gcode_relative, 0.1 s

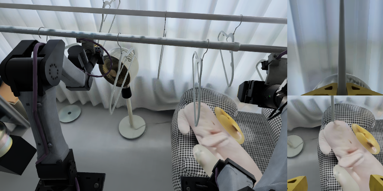R 225 -336 217, 74 -12 -66, -15 -99 1, 55. L 545 230 177, 99 -13 7, -13 -99 0, 5. Camera -113 -17 568, 67 4 -74, 4 -100 -1

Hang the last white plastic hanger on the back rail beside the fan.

T1 G91 G1 X0.0 Y0.0 Z0.0 A0.0 B0.0 C0.0 S55.0
T2 G91 G1 X-7.5 Y0.5 Z-2.8 A0.2 B0.9 C0.0 S0.0
